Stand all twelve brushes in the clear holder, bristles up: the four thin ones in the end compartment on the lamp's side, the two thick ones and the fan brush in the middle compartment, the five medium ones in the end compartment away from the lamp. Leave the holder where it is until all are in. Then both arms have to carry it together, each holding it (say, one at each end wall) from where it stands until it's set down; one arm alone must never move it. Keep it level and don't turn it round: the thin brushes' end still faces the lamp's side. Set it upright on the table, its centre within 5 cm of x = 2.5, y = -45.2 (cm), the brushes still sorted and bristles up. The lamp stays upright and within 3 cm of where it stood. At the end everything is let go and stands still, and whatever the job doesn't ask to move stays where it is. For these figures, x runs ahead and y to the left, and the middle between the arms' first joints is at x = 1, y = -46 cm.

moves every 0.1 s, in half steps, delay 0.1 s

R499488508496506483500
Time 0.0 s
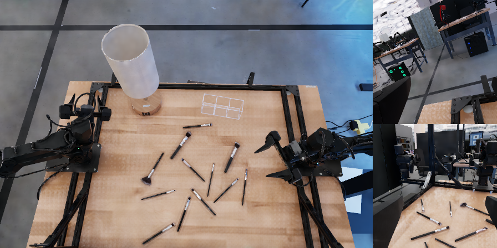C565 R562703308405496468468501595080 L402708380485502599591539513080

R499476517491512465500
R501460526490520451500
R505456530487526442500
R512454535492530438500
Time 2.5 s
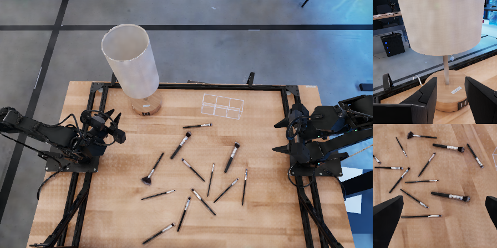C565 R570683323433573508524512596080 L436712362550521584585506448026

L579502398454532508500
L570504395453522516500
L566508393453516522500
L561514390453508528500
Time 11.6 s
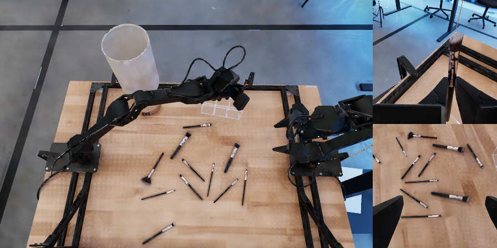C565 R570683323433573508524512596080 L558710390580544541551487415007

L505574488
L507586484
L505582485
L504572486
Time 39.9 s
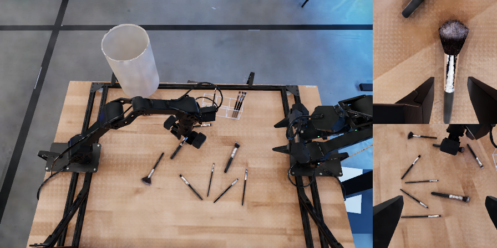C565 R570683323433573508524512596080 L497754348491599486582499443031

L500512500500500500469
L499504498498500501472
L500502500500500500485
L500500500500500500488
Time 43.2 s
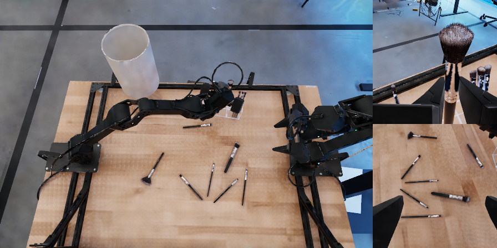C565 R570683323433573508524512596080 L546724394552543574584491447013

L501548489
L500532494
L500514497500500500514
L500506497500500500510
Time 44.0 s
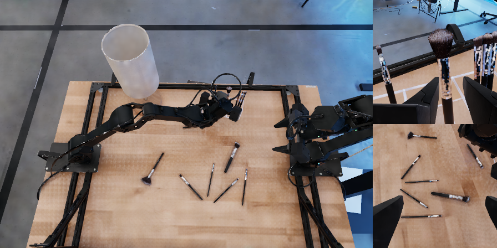C565 R570683323433573508524512596080 L545734391552544574584491447023

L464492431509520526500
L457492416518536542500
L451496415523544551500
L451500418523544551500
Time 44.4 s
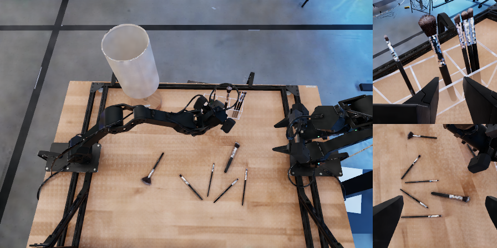C565 R570683323433573508524512596080 L538732377554549568573512433023

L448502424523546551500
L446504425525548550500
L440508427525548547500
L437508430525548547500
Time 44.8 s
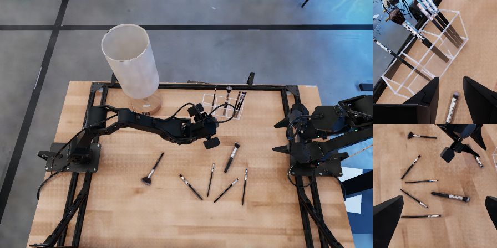C565 R570683323433573508524512596080 L527732362557558559538545419023

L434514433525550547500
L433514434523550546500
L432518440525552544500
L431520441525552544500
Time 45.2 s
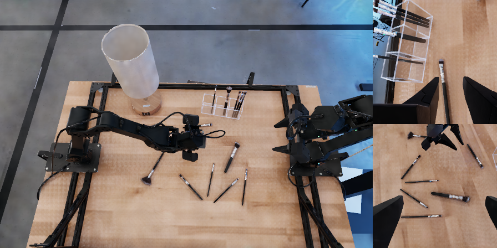C565 R570683323433573508524512596080 L514734349556567549492563423023

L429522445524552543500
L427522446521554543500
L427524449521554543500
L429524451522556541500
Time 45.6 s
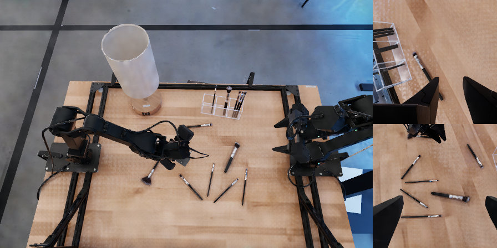C565 R570683323433573508524512596080 L500737338551576540447564445023

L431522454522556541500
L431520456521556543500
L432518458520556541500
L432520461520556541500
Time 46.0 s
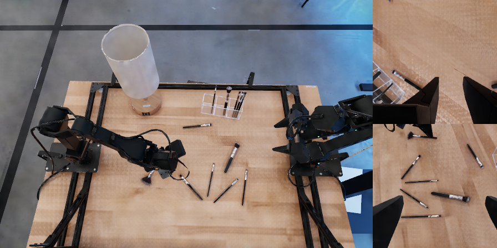C565 R570683323433573508524512596080 L486741329542585533415549481023

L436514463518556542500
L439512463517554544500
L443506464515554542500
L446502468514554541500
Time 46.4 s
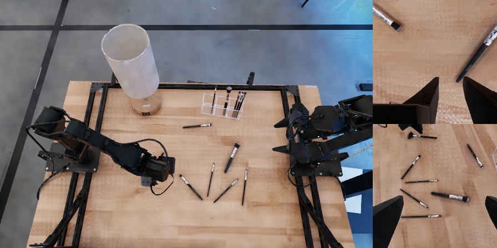C565 R570683323433573508524512596080 L473744321528591530405522521023

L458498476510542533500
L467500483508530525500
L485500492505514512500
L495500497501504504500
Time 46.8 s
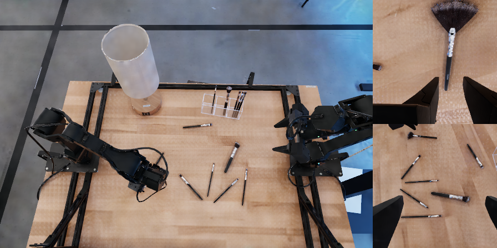C565 R570683323433573508524512596080 L465743317516594530411500546023

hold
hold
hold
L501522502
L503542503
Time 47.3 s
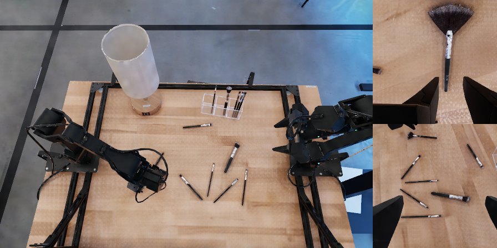C565 R570683323433573508524512596080 L465744316516594530412500547023

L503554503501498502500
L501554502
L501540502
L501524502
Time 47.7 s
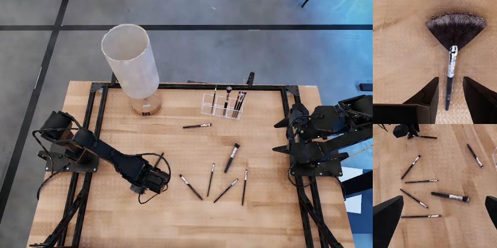C565 R570683323433573508524512596080 L466753317515594531411499546023

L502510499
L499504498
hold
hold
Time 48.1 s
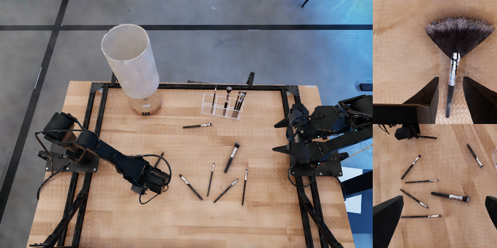C565 R570683323433573508524512596080 L466756317515594531411499546023

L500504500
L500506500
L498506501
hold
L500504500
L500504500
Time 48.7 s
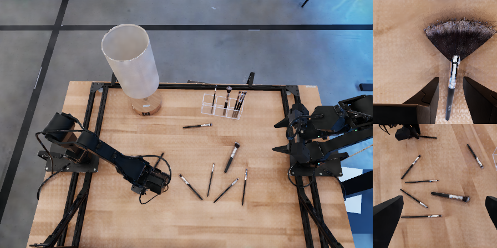C565 R570683323433573508524512596080 L466756317515594531411499546023

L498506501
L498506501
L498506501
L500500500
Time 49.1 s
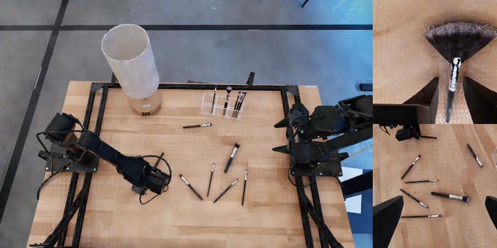C565 R570683323433573508524512596080 L466757317515594531411499546023

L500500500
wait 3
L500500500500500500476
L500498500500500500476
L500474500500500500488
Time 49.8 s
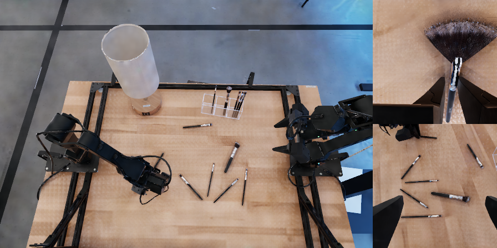C565 R570683323433573508524512596080 L466757317515594531411499546009

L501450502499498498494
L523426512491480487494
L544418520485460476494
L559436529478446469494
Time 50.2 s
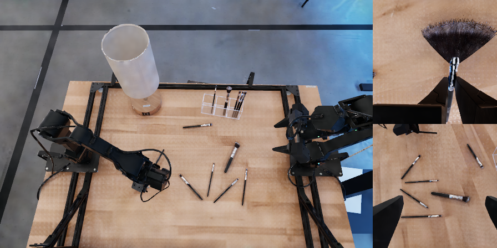C565 R570683323433573508524512596080 L469747318517594529408505538006

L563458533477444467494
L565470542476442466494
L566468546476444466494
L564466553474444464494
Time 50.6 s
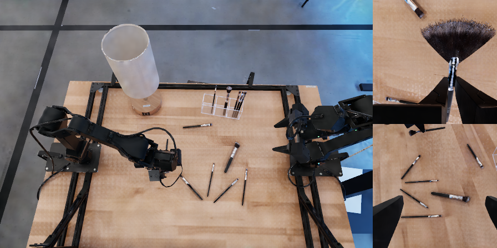C565 R570683323433573508524512596080 L481738325529593524405530497006

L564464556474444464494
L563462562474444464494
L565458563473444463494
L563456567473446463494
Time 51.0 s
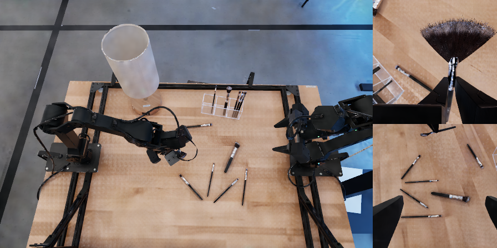C565 R570683323433573508524512596080 L494732337542588522424548455006

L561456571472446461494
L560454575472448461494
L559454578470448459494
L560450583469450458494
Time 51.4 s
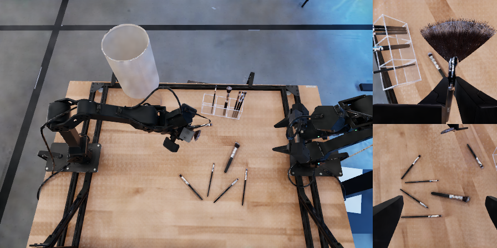C565 R570683323433573508524512596080 L507724352556579525461551423006

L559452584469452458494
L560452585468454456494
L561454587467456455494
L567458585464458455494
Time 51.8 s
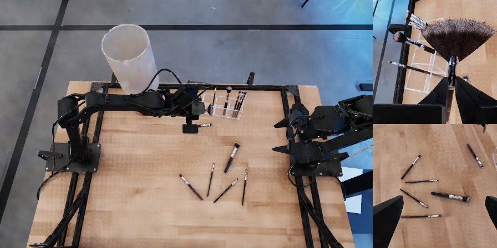C565 R570683323433573508524512596080 L519715369568567530505538407006

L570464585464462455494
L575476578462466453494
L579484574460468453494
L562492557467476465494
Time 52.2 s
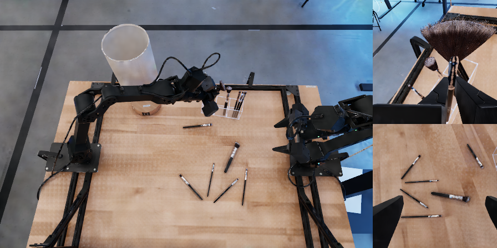C565 R570683323433573508524512596080 L534710386578552535538506408006

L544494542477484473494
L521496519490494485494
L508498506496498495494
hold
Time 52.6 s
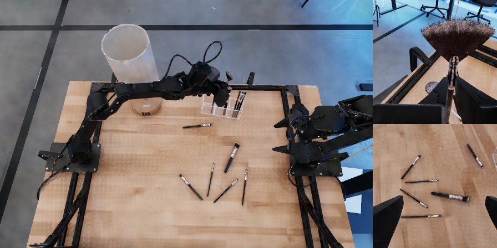C565 R570683323433573508524512596080 L542710393582544537547486413006

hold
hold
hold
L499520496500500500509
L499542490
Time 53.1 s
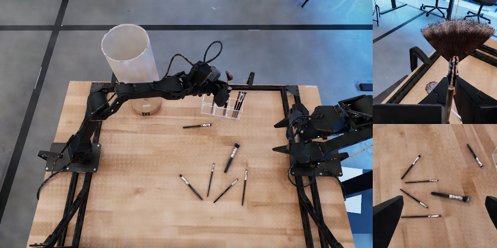C565 R570683323433573508524512596080 L542710393582545536546487412006

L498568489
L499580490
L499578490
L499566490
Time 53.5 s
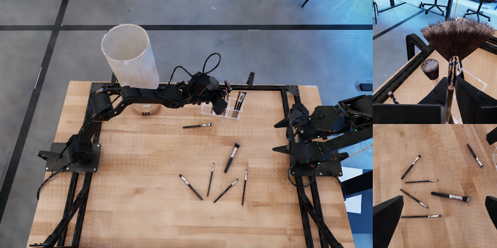C565 R570683323433573508524512596080 L542723390582545536546487412007

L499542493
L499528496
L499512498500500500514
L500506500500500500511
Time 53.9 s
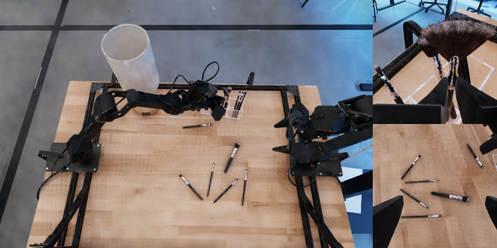C565 R570683323433573508524512596080 L541731389582545536546487412009

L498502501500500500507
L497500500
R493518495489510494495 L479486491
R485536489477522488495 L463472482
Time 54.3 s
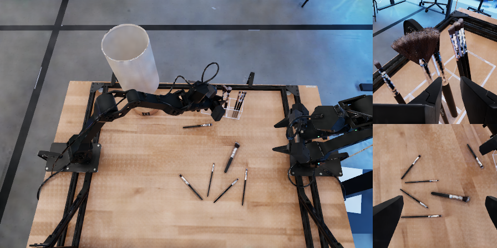C565 R570683323433574508525512596079 L540732388582545536546487412017

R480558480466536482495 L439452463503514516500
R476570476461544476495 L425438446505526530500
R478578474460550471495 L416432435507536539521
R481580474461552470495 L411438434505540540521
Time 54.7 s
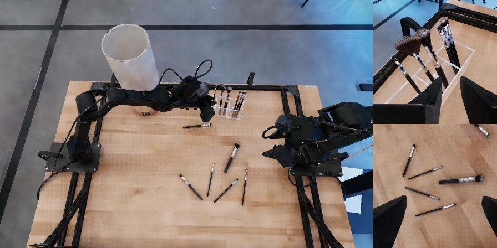C565 R566695319446584506551527582072 L528721380579555528536494407022

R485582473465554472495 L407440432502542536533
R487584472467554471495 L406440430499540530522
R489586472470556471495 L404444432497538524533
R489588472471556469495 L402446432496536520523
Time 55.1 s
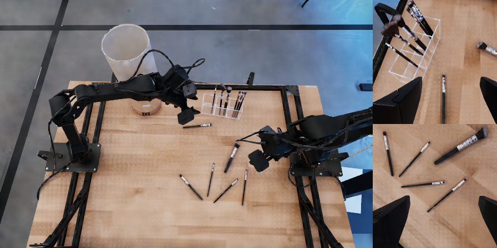C565 R563712314466594501582529549066 L510708367569572506509500400061

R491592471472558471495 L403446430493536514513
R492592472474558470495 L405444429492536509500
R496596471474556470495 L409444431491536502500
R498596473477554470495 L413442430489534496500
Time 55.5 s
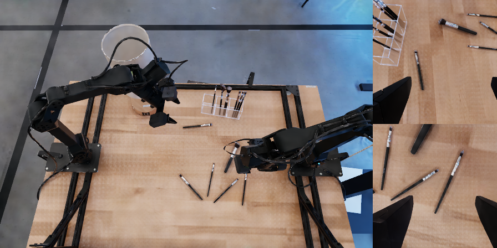C565 R561730308486599493599515507059 L490697353562577486484494401078

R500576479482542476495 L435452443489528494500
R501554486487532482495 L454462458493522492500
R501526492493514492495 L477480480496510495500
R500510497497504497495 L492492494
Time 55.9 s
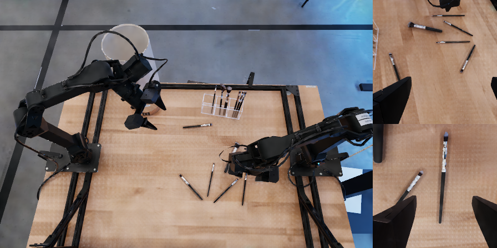C565 R561744304497599484598499479052 L479688343561573470467489406079

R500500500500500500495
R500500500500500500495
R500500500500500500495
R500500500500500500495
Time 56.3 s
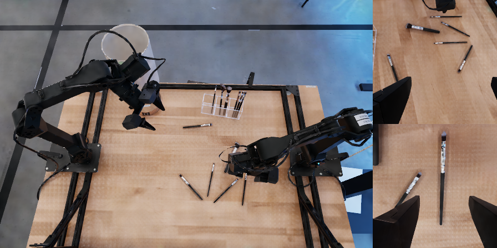C565 R561745304498599484598499478046 L478687342561573470467489406079

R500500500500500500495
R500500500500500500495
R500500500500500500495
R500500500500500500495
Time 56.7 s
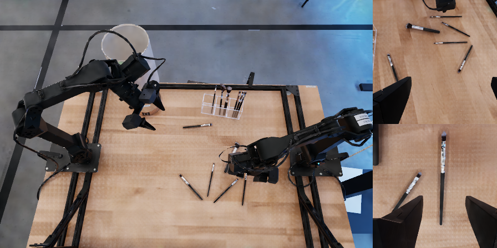C565 R561745304498599484598499478039 L478687342561573470467489406079

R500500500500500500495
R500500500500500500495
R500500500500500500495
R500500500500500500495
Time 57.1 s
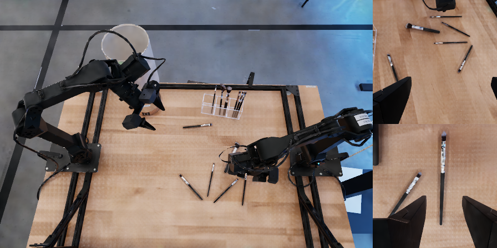C565 R561745304498599484598499478033 L478687342561573470467489406079

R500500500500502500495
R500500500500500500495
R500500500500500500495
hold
